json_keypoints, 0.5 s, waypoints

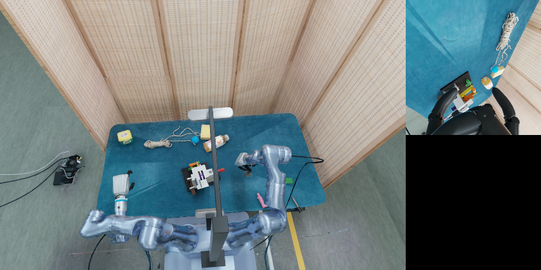R 365 -244 141, -60 -24 -77, 59 52 -62, 17, tips -29 100 107, -50 113 131, -52 87 95, -55 85 65, -70 83 53. L 332 409 206, 53 -50 -69, 82 7 57, 50, tips 25 94 124, 45 132 140, 38 76 82, 48 74 63, 62 70 51. Camera -181 36 1406, 54 -2 -84, -6 -100 -1
{"right": {"points": [436.4, -215.7, 232.6, 354.2, -254.1, 152.0, 375.8, -234.8, 129.2], "thumb": [-28.9, 100.1, 107.4], "index": [-50.2, 113.4, 131.2], "middle": [-52.4, 86.8, 94.9], "ring": [-55.1, 84.6, 64.8], "little": [-70.4, 82.7, 53.1]}, "left": {"points": [268.8, 468.3, 288.7, 361.0, 411.4, 226.3, 303.6, 406.3, 185.9], "thumb": [24.5, 94.5, 123.9], "index": [44.9, 131.5, 140.5], "middle": [38.2, 75.8, 82.4], "ring": [48.3, 74.5, 63.2], "little": [62.4, 70.3, 51.2]}}

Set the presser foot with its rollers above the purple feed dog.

{"right": {"points": [411.0, -87.3, 262.5, 357.1, -132.1, 164.6, 361.7, -114.6, 156.1], "thumb": [-29.0, 100.1, 107.6], "index": [-50.2, 113.5, 131.3]}, "left": {"points": [268.8, 468.2, 288.9, 362.0, 411.5, 227.1, 302.8, 406.2, 185.4], "thumb": [24.5, 94.5, 123.8], "index": [44.9, 130.6, 140.3], "little": [62.3, 70.3, 51.1]}}
